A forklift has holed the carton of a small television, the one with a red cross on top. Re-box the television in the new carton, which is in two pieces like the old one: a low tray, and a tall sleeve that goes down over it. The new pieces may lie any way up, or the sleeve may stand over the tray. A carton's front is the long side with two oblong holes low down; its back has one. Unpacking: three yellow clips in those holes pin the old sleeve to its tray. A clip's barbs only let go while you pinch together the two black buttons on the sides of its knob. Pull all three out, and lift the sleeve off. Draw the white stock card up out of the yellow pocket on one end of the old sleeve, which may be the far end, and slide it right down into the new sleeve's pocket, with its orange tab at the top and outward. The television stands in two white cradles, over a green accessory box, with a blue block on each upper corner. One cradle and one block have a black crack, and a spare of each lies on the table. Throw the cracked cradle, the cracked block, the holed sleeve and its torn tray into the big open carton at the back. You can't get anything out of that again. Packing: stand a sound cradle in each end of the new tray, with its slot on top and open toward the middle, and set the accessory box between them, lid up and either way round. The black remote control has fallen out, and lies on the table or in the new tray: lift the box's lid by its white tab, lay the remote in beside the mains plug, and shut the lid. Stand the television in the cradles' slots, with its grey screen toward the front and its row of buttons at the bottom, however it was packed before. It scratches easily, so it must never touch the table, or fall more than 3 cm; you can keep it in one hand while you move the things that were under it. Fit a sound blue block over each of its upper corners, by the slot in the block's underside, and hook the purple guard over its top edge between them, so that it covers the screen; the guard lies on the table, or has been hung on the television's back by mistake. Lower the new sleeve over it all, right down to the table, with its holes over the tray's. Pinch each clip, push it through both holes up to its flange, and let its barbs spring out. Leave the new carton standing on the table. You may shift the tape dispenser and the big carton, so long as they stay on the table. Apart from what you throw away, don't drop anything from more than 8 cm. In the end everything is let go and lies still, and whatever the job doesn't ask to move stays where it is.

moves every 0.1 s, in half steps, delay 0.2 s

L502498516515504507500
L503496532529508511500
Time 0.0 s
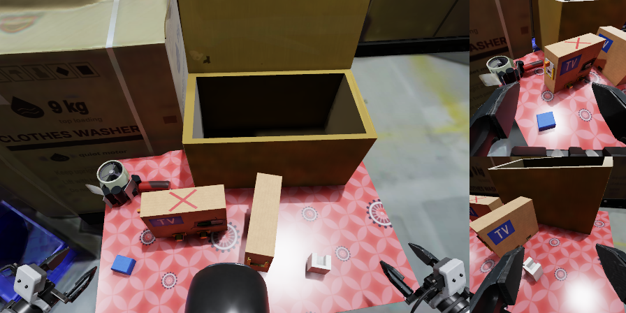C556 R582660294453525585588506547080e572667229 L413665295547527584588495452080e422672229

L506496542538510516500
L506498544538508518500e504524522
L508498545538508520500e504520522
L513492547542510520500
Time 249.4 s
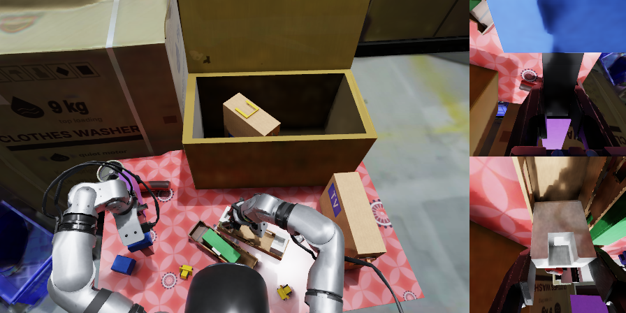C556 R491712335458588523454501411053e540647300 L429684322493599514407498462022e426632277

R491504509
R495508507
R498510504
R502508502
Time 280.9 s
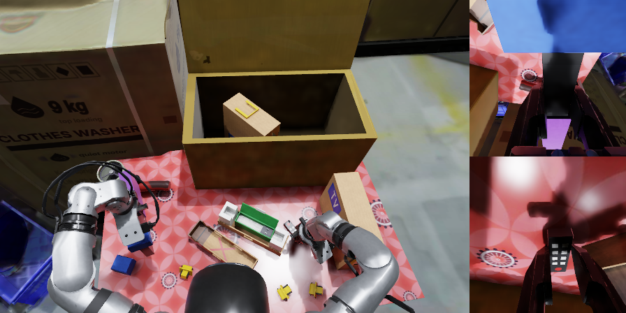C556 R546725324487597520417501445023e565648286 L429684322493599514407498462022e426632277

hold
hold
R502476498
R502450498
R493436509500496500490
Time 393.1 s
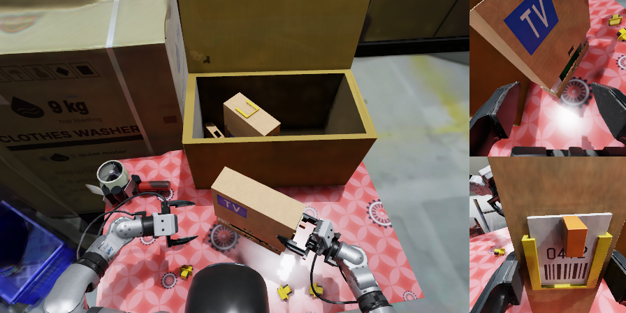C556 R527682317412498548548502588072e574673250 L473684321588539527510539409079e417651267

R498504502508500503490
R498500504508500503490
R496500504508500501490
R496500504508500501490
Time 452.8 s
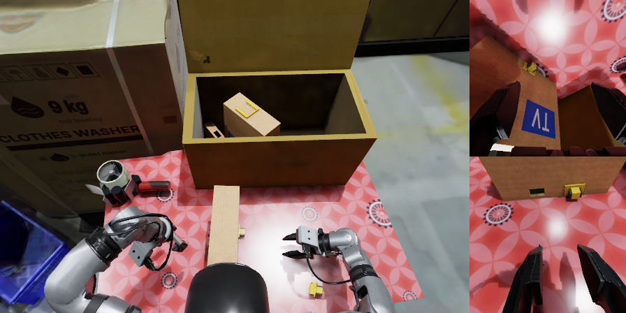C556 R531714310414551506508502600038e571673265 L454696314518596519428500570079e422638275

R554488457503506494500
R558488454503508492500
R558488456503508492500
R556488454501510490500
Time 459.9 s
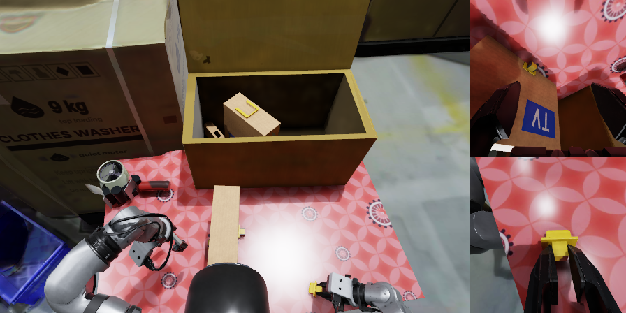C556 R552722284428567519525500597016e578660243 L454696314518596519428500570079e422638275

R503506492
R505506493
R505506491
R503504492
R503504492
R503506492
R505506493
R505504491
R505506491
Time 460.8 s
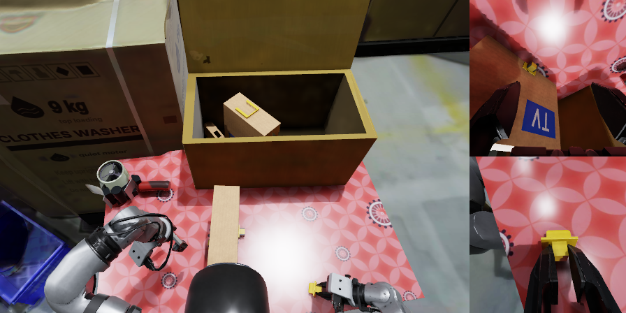C556 R552722284428567519525500597016e578659243 L454696314518596519428500570079e422638275

R503506492
R503504492
R503506492
R503506492
R505506491
R505504491
R505504491
R505504493
R505506491
R505506491
R505480493
R505456491
R484454506499498506490
R464466524503496512490
R447486533504494518490
R439496530502492520490
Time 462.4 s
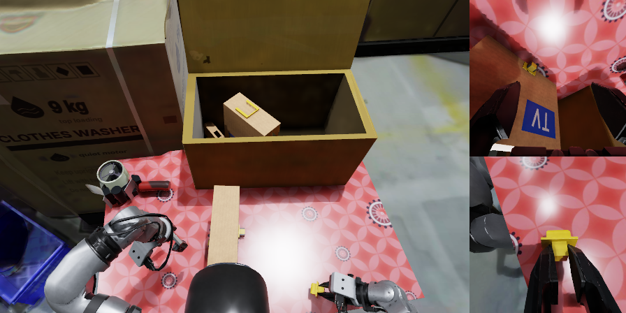C556 R551716283428567517523500597016e579655244 L454696314518596519428500570079e422638275

R431502531500492522490
R430504525498490520490
R449506515497492514490
R449506515497492512490
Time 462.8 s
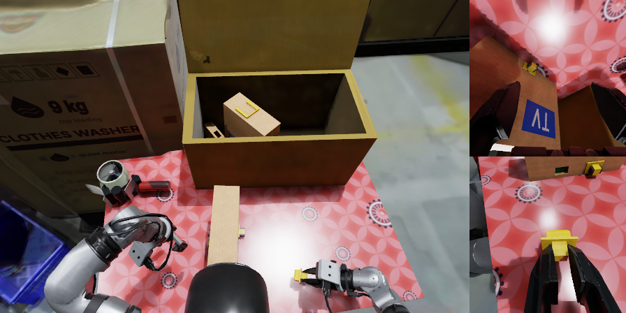C556 R539713291419556516519499598016e578661247 L454696314518596519428500570079e422638275

R442504522499490514490
R442504524499490514490
R444506522497490512490
R440508524497490512490
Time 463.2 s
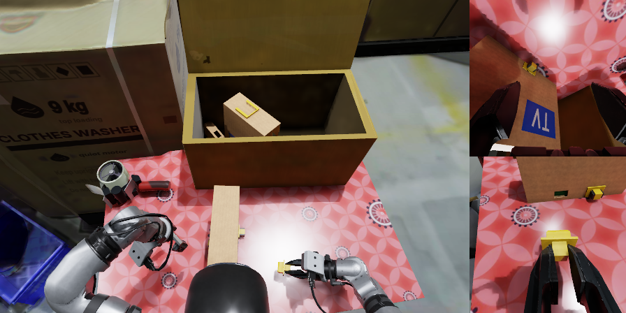C556 R528712296412546512513499599016e576669251 L454696314518596519428500570079e422638275

R440506524499490512490e469548529
R446514519499492510490e467546527
R452518521499494506490
R458518520500496504490
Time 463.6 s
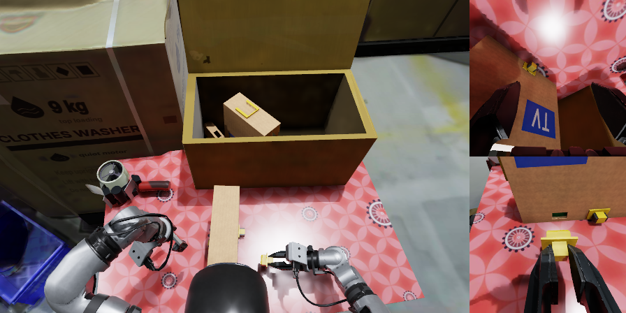C556 R516713301407536506507501600016e570678258 L454696314518596519428500570079e422638275

R465520511498496504490
R475516507
R480514504
R484516502
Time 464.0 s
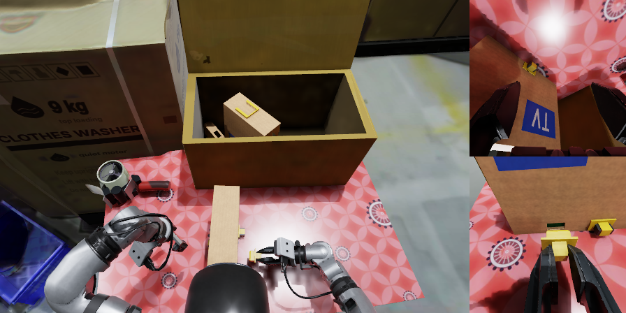C556 R510715305406534505505501600016e566682262 L454696314518596519428500570079e422638275

R484514500
R486514501
R486512499
R486512501
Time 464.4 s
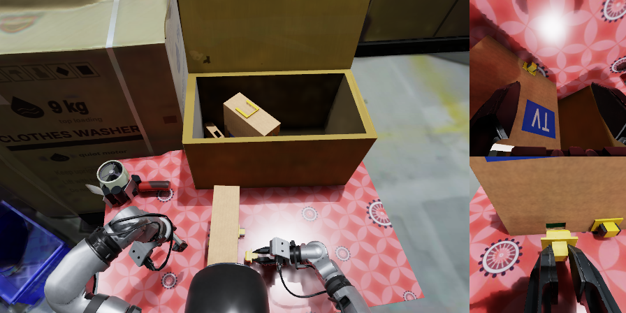C556 R507718305406534504505502600016e564684263 L454696314518596519428500570079e422638275

R486510499500496502490
R488508499
R494504499
R496500496
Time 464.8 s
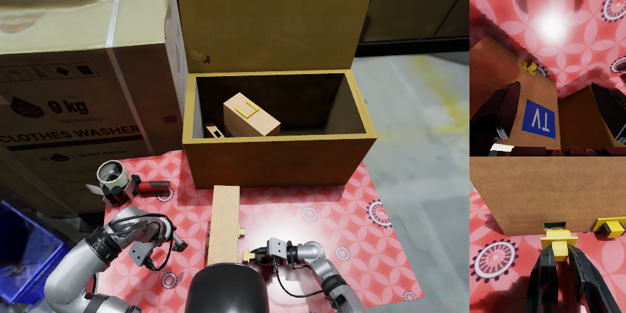C556 R505720306406533504505502600016e562685264 L454696314518596519428500570079e422638275

R496498498
R494498499
R494498499
R496498498
R496498496
R494498497
R494498499
R496500496
R496500496
R496500498
R496500498
R494498497
R494498497
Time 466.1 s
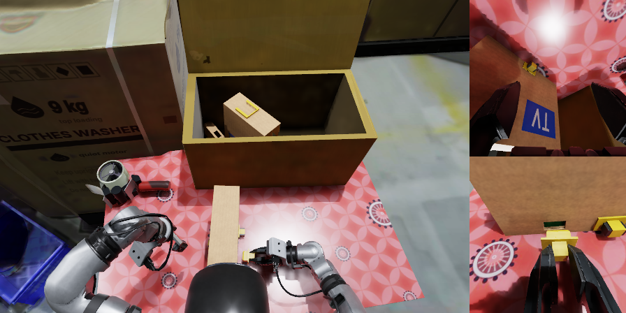C556 R506720306406533504505502600016e561686264 L454696314518596519428500570079e422638275

R494498497
R494498497
R494498499
R494500497
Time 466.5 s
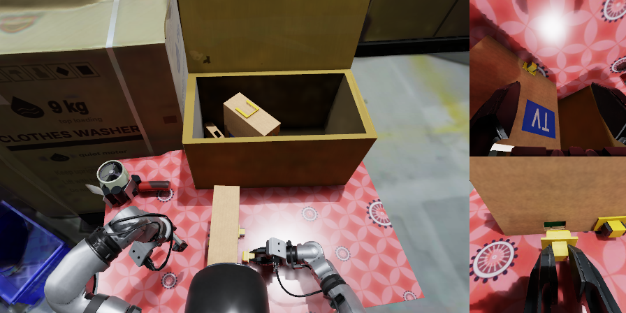C556 R505720306406533504505502600016e561686264 L454696314518596519428500570079e422638275

R496500496
R496500498
R496500498
R494498499
R494498497
R494498497
R488498497502498502490
R484500498503496506490
R480502496503496508490
R484502498503496506490
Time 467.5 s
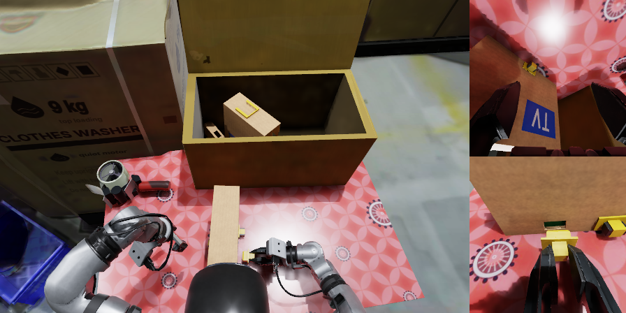C556 R505720306405532504505502600016e561686264 L454696314518596519428500570079e422638275

R488502497
R490500497
R492500497
R494498497
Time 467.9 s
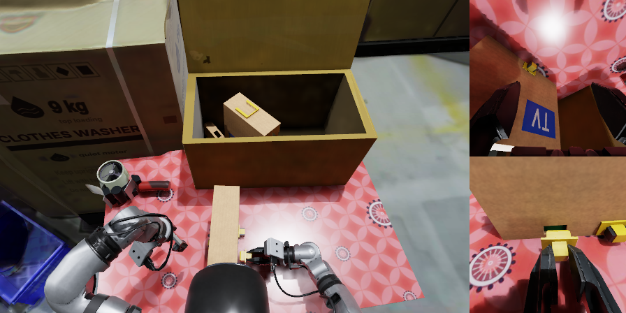C556 R503721306405530504504502600016e559687265 L454696314518596519428500570079e422638275

R494498497
R494498497
R494498497
R494498497
R494498497
R494498499
R494498499
R494498499
R496498498
R496498498
R496498498
R496498498
R496498498
R496498498
R496498498
R496498498
R496498498
R496498498
R496500498
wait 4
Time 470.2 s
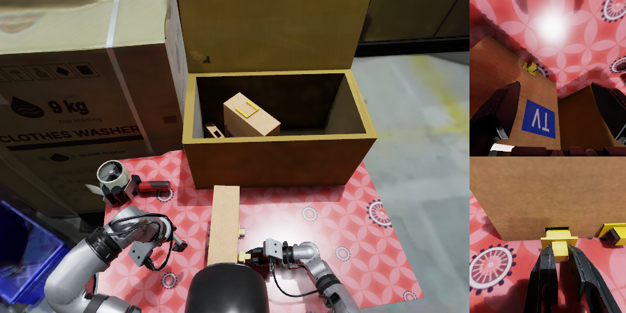C556 R502721305404529503503501600016e559687265 L454696314518596519428500570079e422638275

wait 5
R494500501
R488498501
R488500501
R486500499
R486500499
R488498499
R488498501
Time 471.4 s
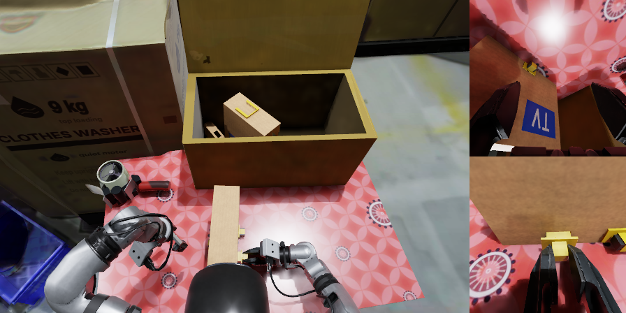C556 R500721305404529502502501600016e558688265 L454696314518596519428500570079e422638275

R484498502
R486500501
R492500499
R494498499
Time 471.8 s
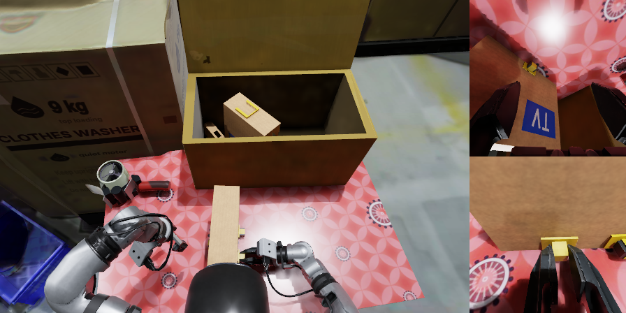C556 R498721305405530502503501600016e558688266 L454696314518596519428500570079e422638275

R494498499
R494498499
R496498498
R496498498
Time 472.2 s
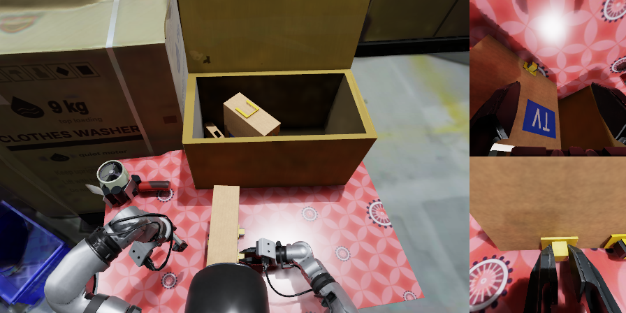C556 R498721306405530502503501600016e558688266 L454696314518596519428500570079e422638275

R496498498
R496498498
R496498498
R496498498
R496498498
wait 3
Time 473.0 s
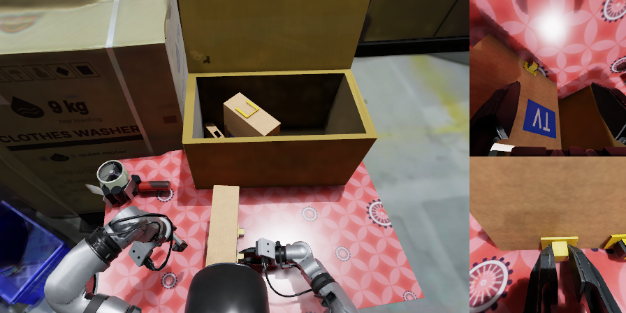C556 R497721306405530502503501600016e558688266 L454696314518596519428500570079e422638275

hold
R500500500500500500524
R500500500500500500524
R500500500500500500518
hold
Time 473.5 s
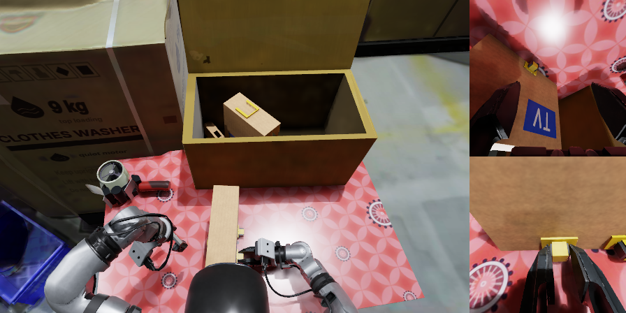C556 R497721305405530502502501600028e557688266 L454696314518596519428500570079e422638275

hold
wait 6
R528492501 L479498508500486502500
R554482499 L455498516500474502500
R560466500500502500540 L461498514500478502500
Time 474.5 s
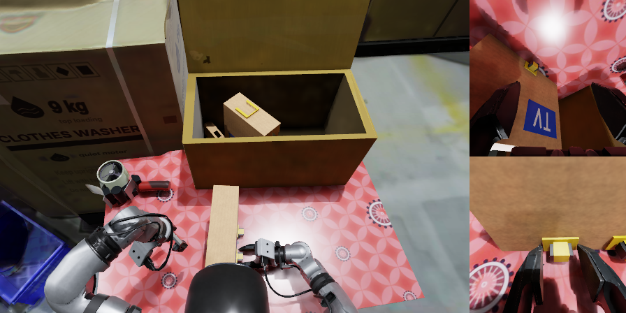C556 R497720305405530502502501600038e558688266 L454696314518596519428500569079e422638274

R548458501500502502540 L480498506500490502500
R530464501498502502527 L492500501
R518468500498502502508
R512470501
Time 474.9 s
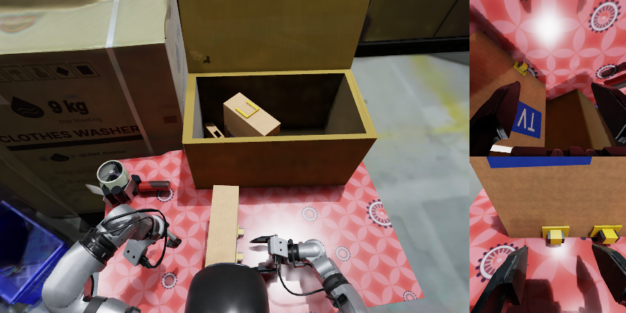C556 R507715306405531502502500600077e563684264 L449696315515597521421499562079e422638273

R510470501 L496500502
R510474501
R508480501496504502500
R508484503
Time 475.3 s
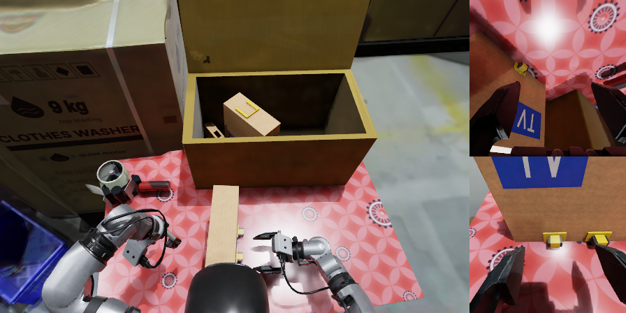C556 R508710305405530502502500600078e566682263 L449696315515597521421499562079e422638273

R508484503
R510486503
R508484503
R508490503
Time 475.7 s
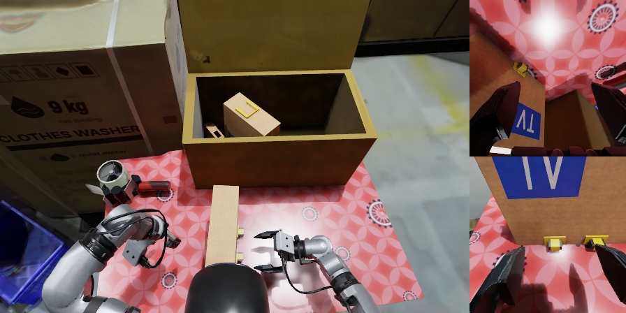C556 R508707305405530502502501600078e567680263 L449696315515597521421499562079e422638273

R506494501
R506498501 Le502490498
R508498501 Le502490500
R508500503 L502504498
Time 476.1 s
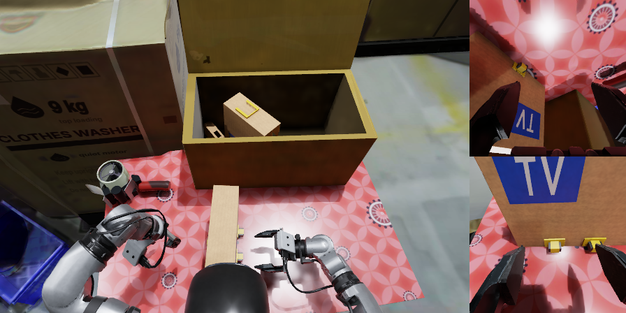C556 R508706305404529502502501600078e568679263 L449695316514597522421498562079e422638273

R508500503 L501508494
R506500503 L504502496
R506500503 L504502496
R506500503 L504502496
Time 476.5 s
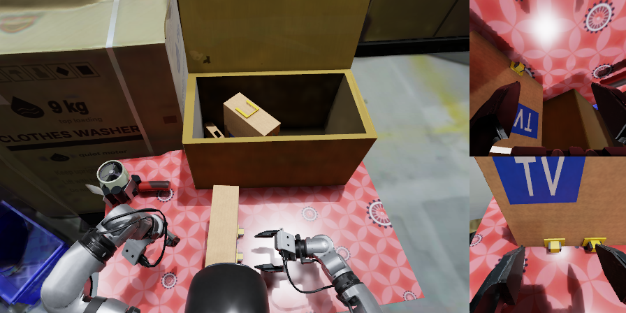C556 R509706305404529502502501600078e568679263 L448695316514597522421497561079e422637273

R506500503 L504502498
R506500503 L504502498
R506500503 L504502498
R506500501 L504502498
R504500502 L504502498
L504502498
L504502496
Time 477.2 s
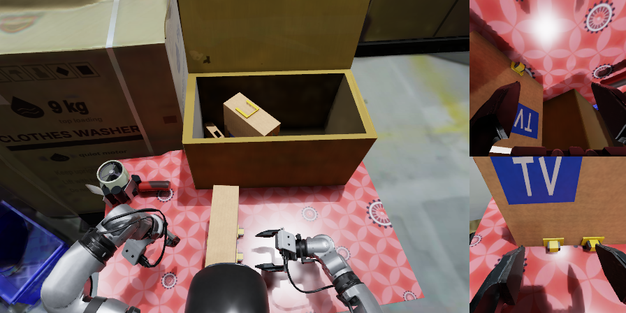C556 R509706306404529503503501600078e568679263 L448695316514597522421498561079e422637273

L504502496
L504502498
L504502498
L504502498
L504502498
L502502498
L504502498
hold
hold
L504502498
L504502496
L502502498
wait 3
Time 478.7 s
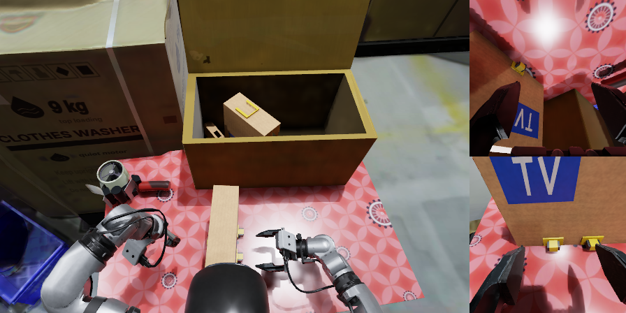C556 R509706306404529503504501600078e568679263 L448695316514597522421498561079e422637273

hold
hold
hold
hold
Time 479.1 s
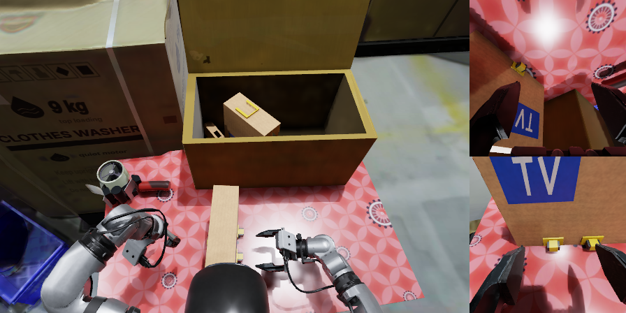C556 R509706306404529503504501600078e568679263 L449695316515597521421498561079e422637273

hold
hold
hold
hold
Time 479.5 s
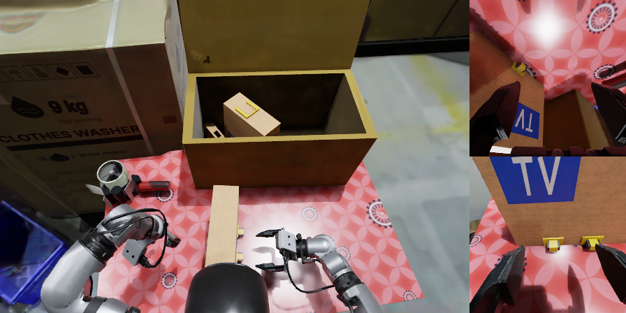C556 R509706306404529503504501600078e568679263 L449695316515597521421499561079e422637273

done
